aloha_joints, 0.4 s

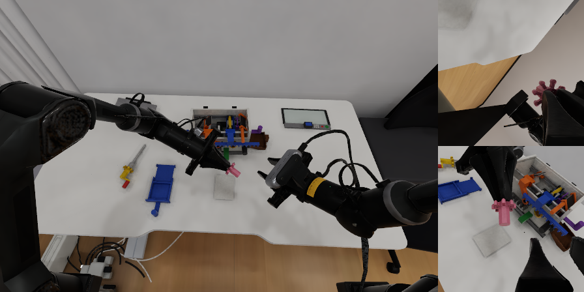R joints 26 97 -14 -17 -49 -17, 272 -116 202, 63 56 -53, 76 -60 25, 36. L joints -19 129 -70 -76 64 10, 295 -9 170, -26 -84 -48, 51 -54 67, 7. Camera 22 -2 684, 54 2 -84, 3 -100 0
[-0.338, 2.246, -1.217, -1.324, 1.110, 0.169, 0.07, 0.459, 1.692, -0.246, -0.304, -0.852, -0.305, 0.36]

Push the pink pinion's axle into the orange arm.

[-0.310, 2.233, -1.180, -1.366, 1.150, 0.136, 0.00, 0.542, 1.772, -0.231, -0.376, -0.995, -0.246, 0.34]
